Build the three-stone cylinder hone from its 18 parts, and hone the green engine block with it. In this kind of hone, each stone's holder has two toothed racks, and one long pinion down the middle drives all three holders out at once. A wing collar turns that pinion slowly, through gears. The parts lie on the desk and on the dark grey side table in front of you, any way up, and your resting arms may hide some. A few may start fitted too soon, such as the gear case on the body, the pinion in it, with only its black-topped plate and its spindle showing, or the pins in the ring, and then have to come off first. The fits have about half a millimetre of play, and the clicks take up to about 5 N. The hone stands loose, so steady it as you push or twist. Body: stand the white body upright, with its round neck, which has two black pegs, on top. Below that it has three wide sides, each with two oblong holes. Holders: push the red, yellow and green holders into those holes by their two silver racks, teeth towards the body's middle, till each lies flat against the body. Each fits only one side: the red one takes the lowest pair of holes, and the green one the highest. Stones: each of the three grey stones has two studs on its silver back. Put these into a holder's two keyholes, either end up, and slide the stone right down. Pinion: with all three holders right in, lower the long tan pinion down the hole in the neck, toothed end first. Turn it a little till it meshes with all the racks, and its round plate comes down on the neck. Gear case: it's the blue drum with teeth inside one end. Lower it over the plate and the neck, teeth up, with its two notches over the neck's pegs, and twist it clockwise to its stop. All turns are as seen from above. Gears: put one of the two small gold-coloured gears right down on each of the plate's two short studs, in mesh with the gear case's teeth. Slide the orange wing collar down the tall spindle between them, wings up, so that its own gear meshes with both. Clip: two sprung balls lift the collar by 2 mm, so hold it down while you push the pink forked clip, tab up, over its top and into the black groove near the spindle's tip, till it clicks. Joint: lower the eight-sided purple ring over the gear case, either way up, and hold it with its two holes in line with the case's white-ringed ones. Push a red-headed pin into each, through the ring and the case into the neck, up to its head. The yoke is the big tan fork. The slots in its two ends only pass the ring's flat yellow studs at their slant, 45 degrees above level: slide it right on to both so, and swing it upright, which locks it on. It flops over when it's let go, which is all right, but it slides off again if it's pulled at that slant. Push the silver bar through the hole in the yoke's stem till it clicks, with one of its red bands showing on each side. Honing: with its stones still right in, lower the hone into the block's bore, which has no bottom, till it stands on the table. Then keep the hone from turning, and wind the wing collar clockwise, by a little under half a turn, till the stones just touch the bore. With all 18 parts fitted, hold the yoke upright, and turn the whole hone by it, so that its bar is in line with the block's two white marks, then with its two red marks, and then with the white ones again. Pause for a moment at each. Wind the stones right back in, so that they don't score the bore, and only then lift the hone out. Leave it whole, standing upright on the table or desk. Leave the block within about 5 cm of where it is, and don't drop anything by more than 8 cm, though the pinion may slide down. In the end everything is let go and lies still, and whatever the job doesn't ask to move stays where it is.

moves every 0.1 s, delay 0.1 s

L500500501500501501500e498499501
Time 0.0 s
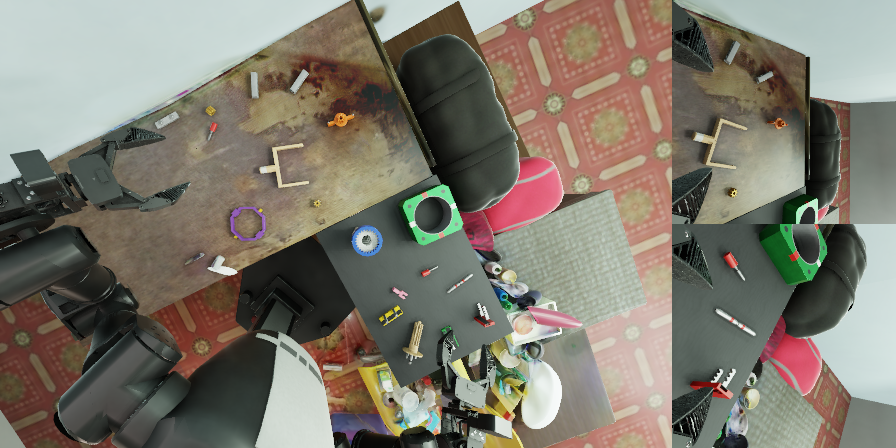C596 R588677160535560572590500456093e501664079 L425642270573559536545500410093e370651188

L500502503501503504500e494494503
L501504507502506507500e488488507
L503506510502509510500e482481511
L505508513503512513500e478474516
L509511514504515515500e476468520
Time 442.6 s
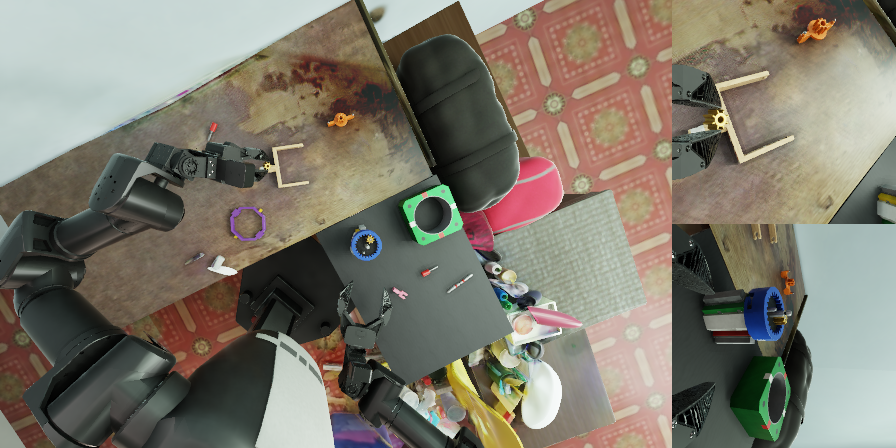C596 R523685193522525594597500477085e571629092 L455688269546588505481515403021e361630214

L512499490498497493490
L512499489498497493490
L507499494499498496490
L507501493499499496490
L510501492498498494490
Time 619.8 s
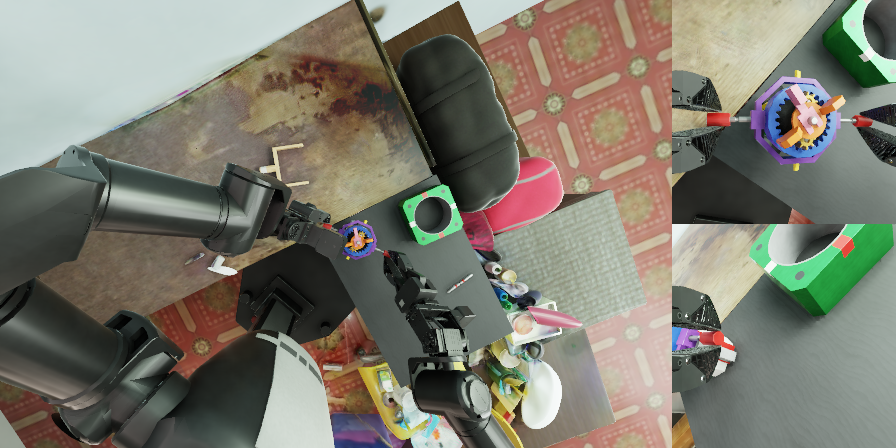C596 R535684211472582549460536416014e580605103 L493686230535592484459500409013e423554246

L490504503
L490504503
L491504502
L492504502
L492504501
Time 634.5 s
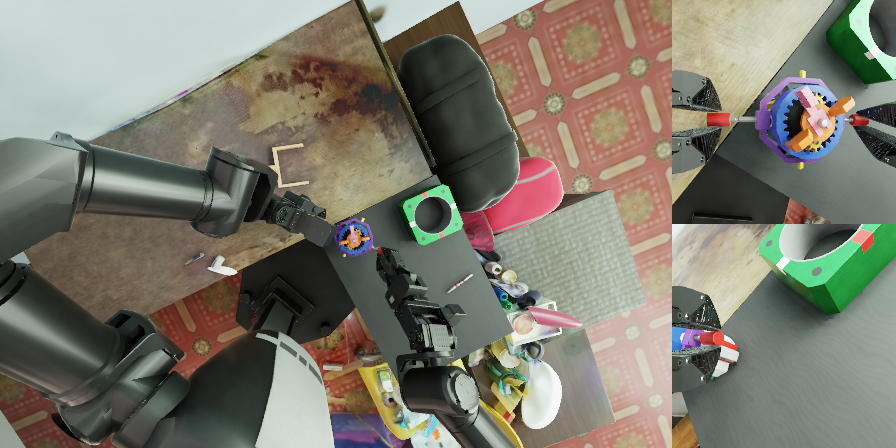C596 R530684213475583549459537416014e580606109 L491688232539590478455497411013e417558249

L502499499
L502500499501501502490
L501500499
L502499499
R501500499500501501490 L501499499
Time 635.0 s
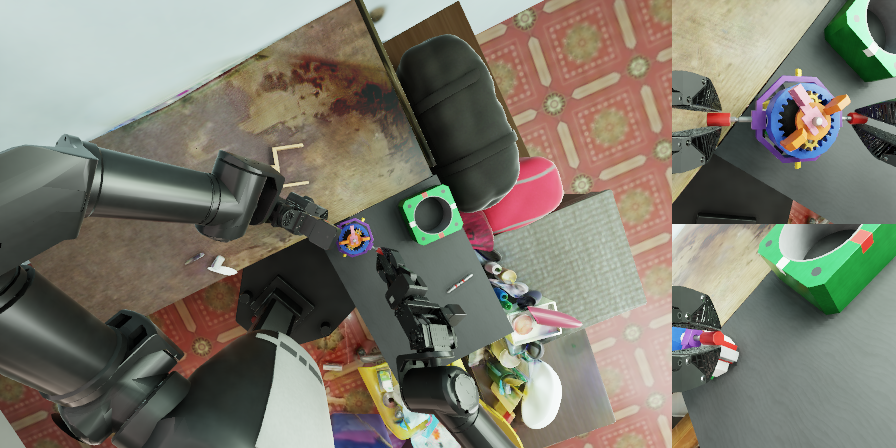C596 R530684213475583549459537416014e580606109 L492688232536591479454498411013e420557248

R501500499501501502490 L501498499
L501498500
R500499500 L500497500
R500498500 L500497500
R500498500 L500497499
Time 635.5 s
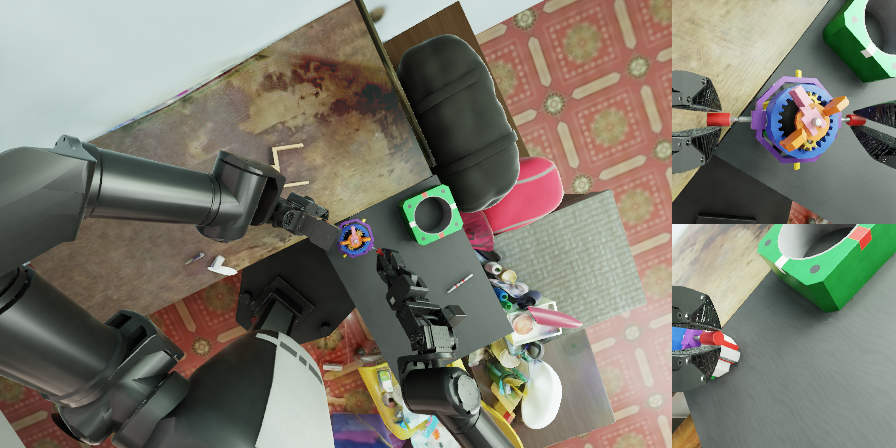C596 R530684213474583550458537417014e580606107 L492687232536591479454498411013e420557248

R500498500 L499497499
L499497499
hold
hold
hold
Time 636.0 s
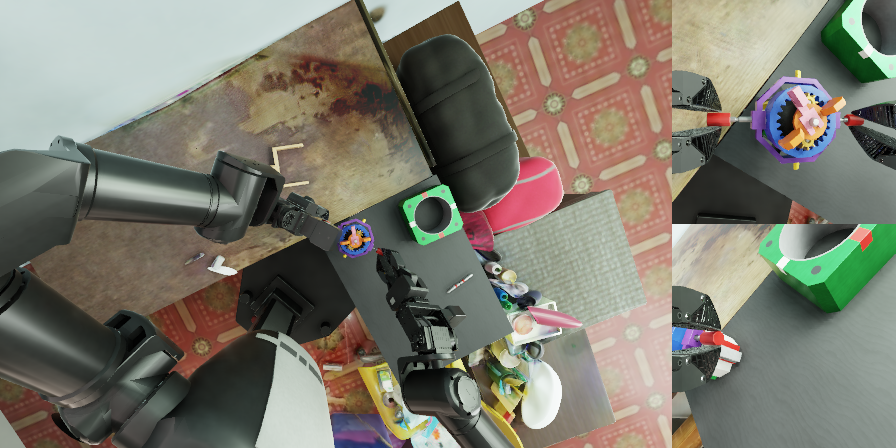C596 R530684213474583550458537417014e580606107 L492686232536591479454498411013e420556247

hold
R501500500500501501490 L500500499
R501500499 L501500499500501501490
L502500499
R500501499 L503500499
R499502499500501500490 L503500499
L504500499501500501490
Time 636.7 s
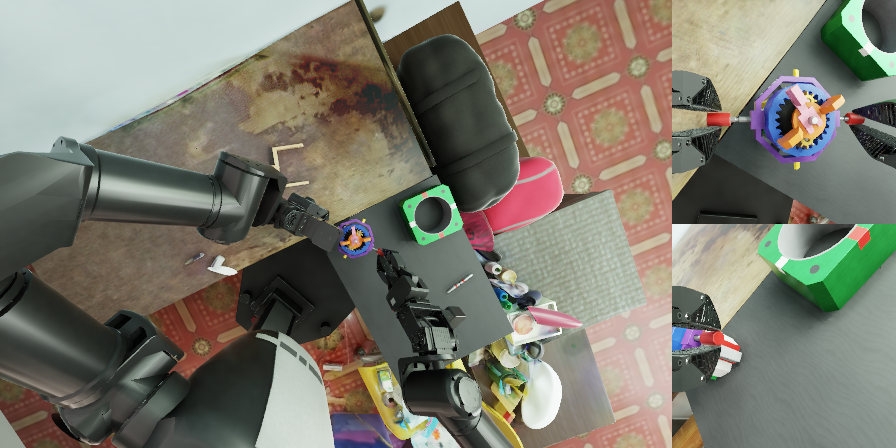C596 R531684213474582550457537418014e580606107 L493686231535591478453497412013e421555247

R499501499 L504500499
R498501500 L504499499
R497501500 L503500499
R497501501 L504500499
R497500501 L504500499
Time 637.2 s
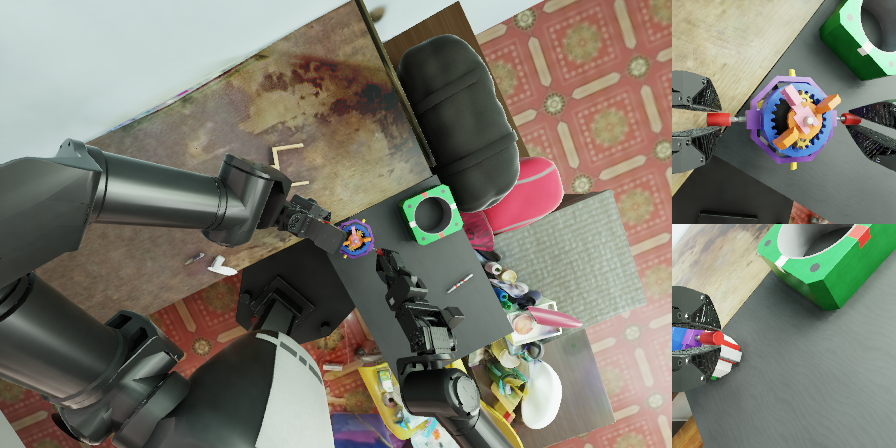C596 R530684213474582550456536418014e580606107 L494686231534592479453497412013e423555247

R497500501 L504500499
R497500501 L504500499
R497500501 L503500500
R497500501 L502500500
R497500501 L502499500
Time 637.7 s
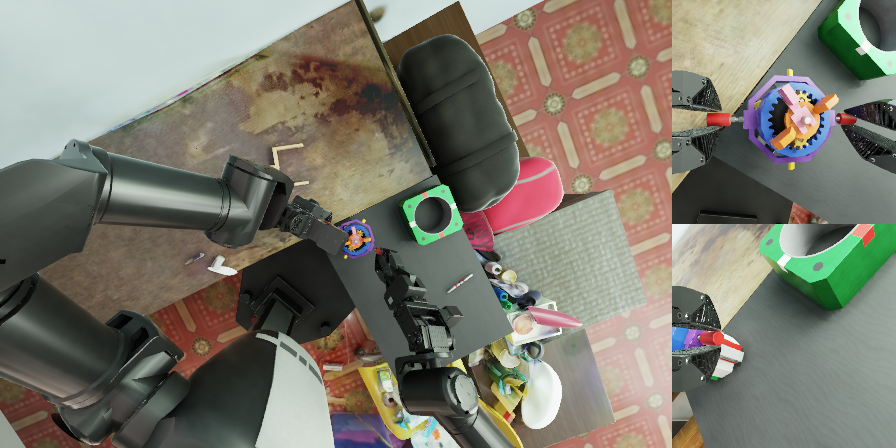C596 R529684213474583550456536418014e580606108 L494686230534592479453497412013e424555247

L502499500
hold
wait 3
L502500499
R498500500 L503500499
L502500499
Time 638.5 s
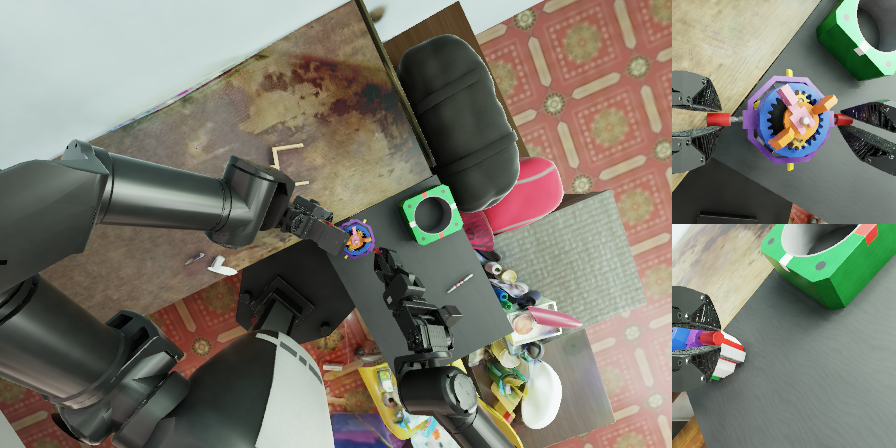C596 R529684214474582550456536418014e580607109 L495686230535592479453498412013e424555247

R497500501 L502500499
R497500501 L503500498
R497500501 L503500498
R498500501 L503500498
R497500501 L503500498
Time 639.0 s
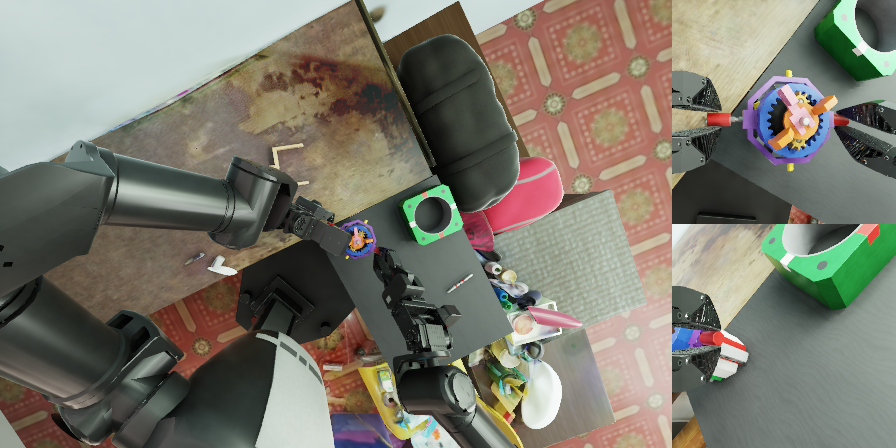C596 R528684214474583550456536418014e580607109 L496686230534592480453498412013e425555247

R496499501 L504499498
R496499501 L504499497
R495499501 L504499497
R494499501 L505499497
R494499502 L506499497
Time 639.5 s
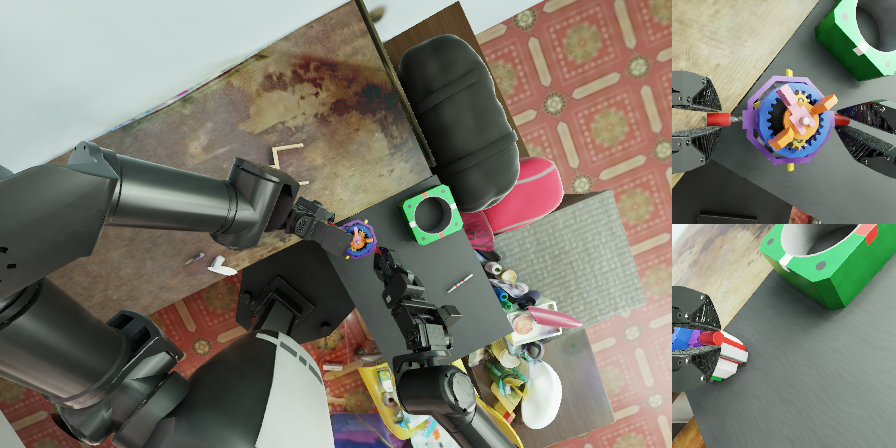C596 R529684214475583550455536418014e580607110 L496686230534592480454497411013e426555247

R493499501 L506499497
R493500501501500501490 L507498496499501499490
R492500501 L508498495
R491500501 L508498494
R492500501 L508498494
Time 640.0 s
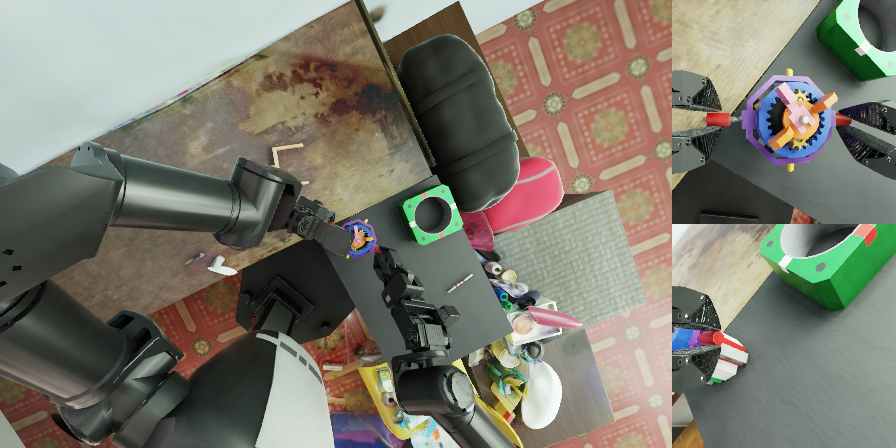C596 R529684214476583551454537419013e580607110 L496686230532592480454497411013e427555246

R491500500 L508498494
R491500500 L508498494
R491500500 L508498494
R491500500 L508497494
R491500500 L508497494
R491500500 L508497494
R491500500 L508497494
R491500500 L508497495
R491500500 L508497495
R491500500 L508497495
R491500500 L508497495
R491500500 L508497494
R491500500 L507496495
R491500500 L507495496
R491500500 L507494497
R491500500 L507493497
R491500500 L507494497
R491500500 L508495497
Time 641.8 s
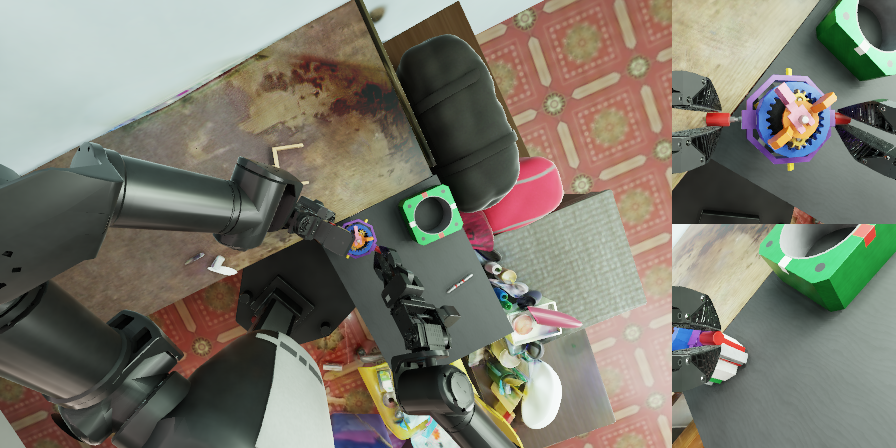C596 R529684215476583551454537419013e580607110 L496686230532593480453497412013e427554246

R491500500 L509496496
R491500500 L509496495
R491500500 L509496495
R491499500 L510496495
R491499500 L511496495
R491499500 L511496495
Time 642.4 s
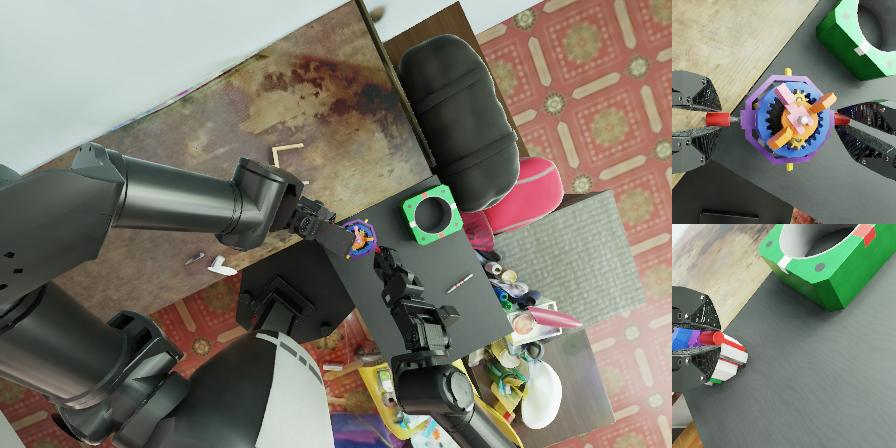C596 R529684215476583551454537419013e580607110 L496686230532593480454497411013e427554246

R491499500 L510496495500501497490
R491499500 L510496495500501497490
R491499500 L510495495499501497490
R491499500 L510495495499501497490
R491499500 L510495496499501497490
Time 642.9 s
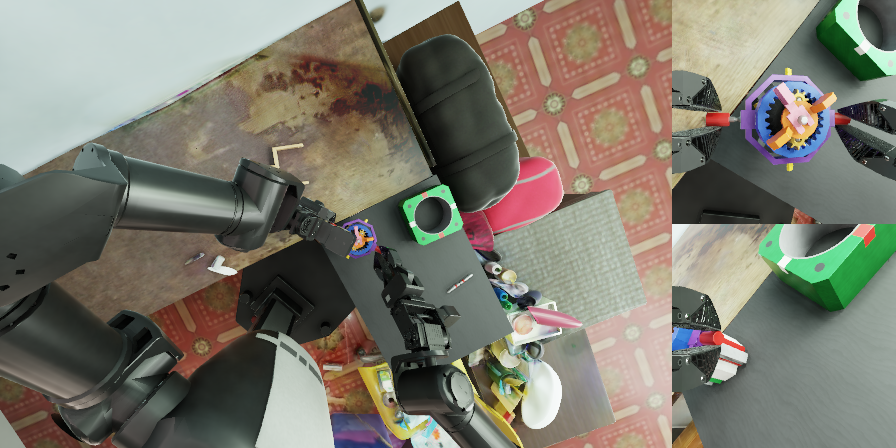C596 R529684215476583551454537419013e580607110 L496686230532593480453497412013e428554246

R491499500 L510495496499501497490
R491499500 L510495495499501497490
R491499500 L510495495499501497490
R491499500 L510495496499501497490
R491499500 L510495496499501497490
R491499500 L510495495499501497490
R491499500 L510495495499501497490
R491499500 L509495496499501497490
R491499500 L508495496499501497490
R491499500 L508495496499501497490
R491499500 L507495497
R491499500 L506495497
R491499500 L506494497
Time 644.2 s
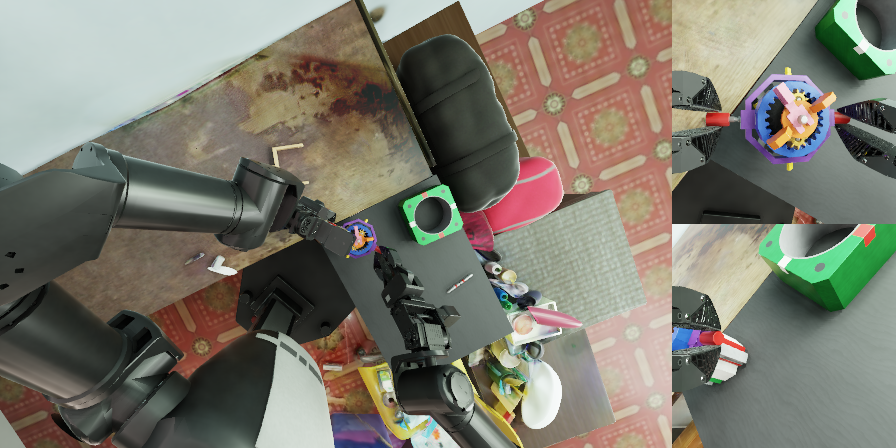C596 R529684215476583551454537419013e580607110 L496686230532593480453497412013e427554246

R491499500 L505494497
R491499500 L505495497
R491499500 L505495497
R492499500 L506495497
R492499500 L506495497
R492499500 L506495497
R492499500 L506495497
R492499500 L506496497
R492499500 L506496497
R492499500 L506496497
R492499500 L506496497
R492499500 L506496497
R492499500 L506496497
R492499500 L506496497
R492499500 L506496497
R492499500 L506496497
R493499500 L506496497
R493499500 L506495497
R493500500 L507494497
R493500500 L508494497
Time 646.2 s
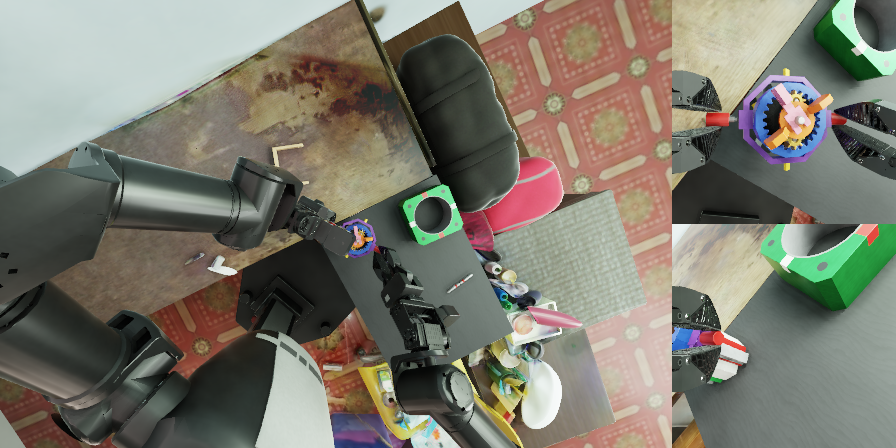C596 R528684215476583551454537419013e580607110 L497685230532592479453497412013e427554246

R493499500 L508493497
R493499500 L508495497
R494499500 L508496497
R495499500 L506497497
R495499500 L507497497
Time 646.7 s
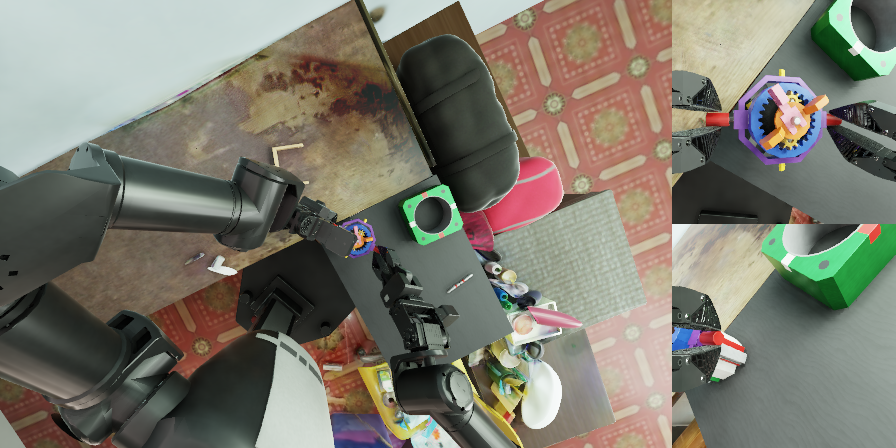C596 R528684215476582551455537419013e580607111 L497685230533592479453497412013e427554246

R495499500 L507496497
R495499500 L508495498
R495499500 L507494498
R495499500 L508493498
R495499500 L507493498
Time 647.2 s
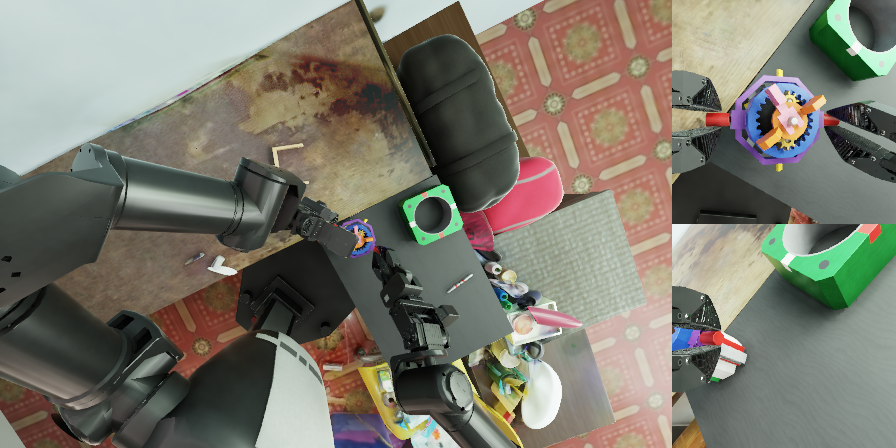C596 R528684215475582551455537419013e580607111 L498685230533592479453497412013e428554246

R496500500 L507495498
R496500500 L507497497
R496499500 L507497497
R496499500 L507496497
R496499500 L507495498
R496499500 L507495498
R496499500 L507495498
R496499500 L507495498
R496499500 L507495498
R496499500 L507495498
R496499500 L507495498
R496499500 L507495498
R496499500 L507495498
R496499500 L507495498
R496499500 L507495498
R498499500 L504498499500500499490
R500500500 L500500500
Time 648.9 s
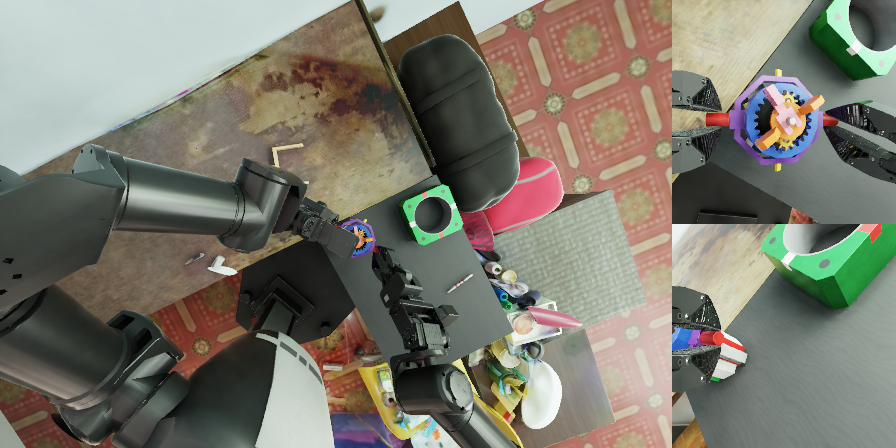C596 R528684215475582551455537419013e580607111 L498685229532592479453497412013e428554246

hold
R500500500500501500514
R501500500500501499511 L502498500
R500499500500500499508
R504501500
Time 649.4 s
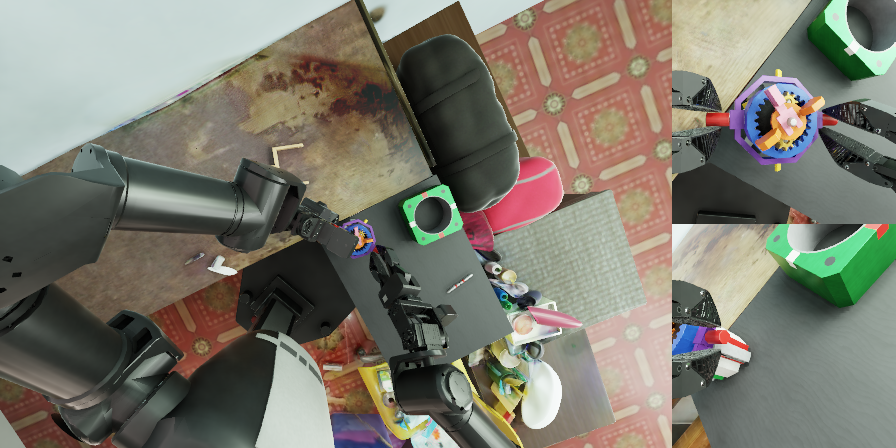C596 R526684214474582551455537419022e580607111 L499685229533592479453497412013e428554246

R505501500
R504501500
R503501500
R503498498
R503495496
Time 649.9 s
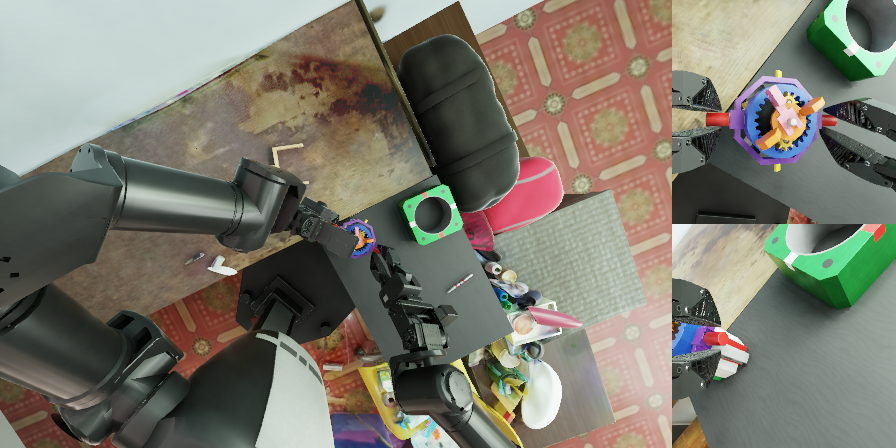C596 R527684215475582551455537419023e580607111 L499685229533592479453497412013e428554246

R501495497
R500495498
R500494497
R501494497
R500494497
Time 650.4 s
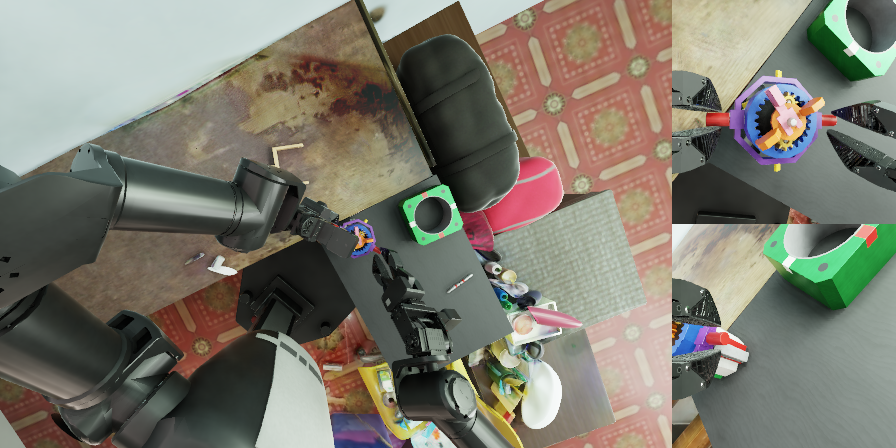C596 R528682213475583551455537419023e580606109 L499685229533592479453497412013e428554246

R500495498
R500496499
R500496499
R499495498
R500495498
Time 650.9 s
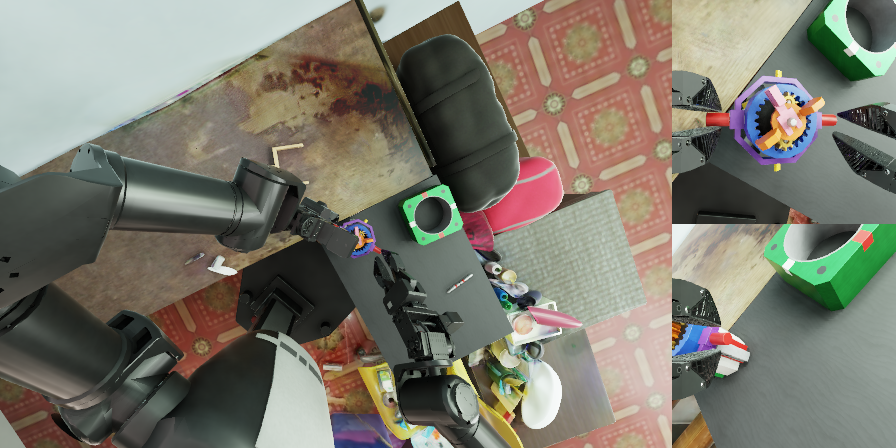C596 R529681212475583551455537419023e580605107 L499685229533592479453497412013e428554246

R500496498
R500496499
R499496499
R499496499
R499497499
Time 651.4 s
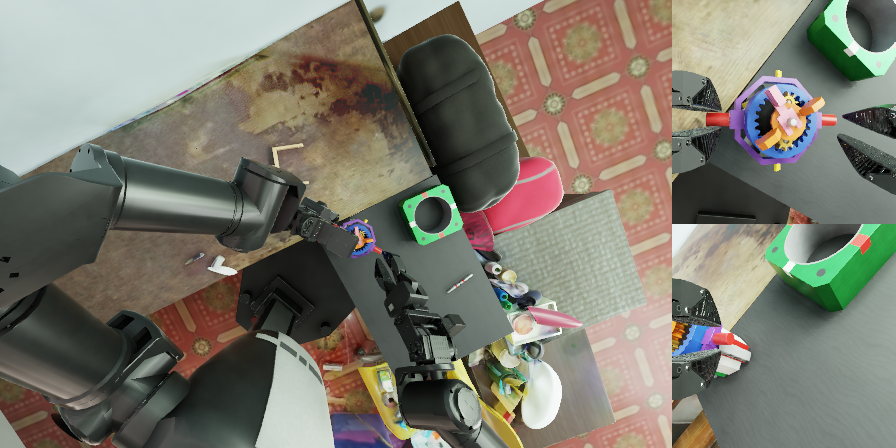C596 R529679211475583551455537419023e580604106 L499685229533592479453497412013e428554246

R500497499
R500497499
R499497499
R499496499
R499496499
